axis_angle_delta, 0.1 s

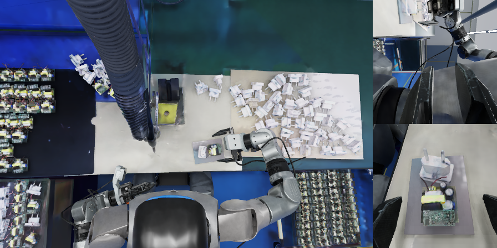R 173 -160 32, -16 78 -60, 99 13 -10, 82. L 56 64 89, 30 -95 -1, 1 -1 100, 18. Camera 151 9 851, 13 -7 -99, -1 -100 7

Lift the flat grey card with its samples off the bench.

right position: -0.5 1.3 -1.9; rotation: -0.45 0.70 0.56 0.9
left position: 0.0 0.0 0.0; rotation: 0.06 0.88 0.48 0.1; gripper: 1.8
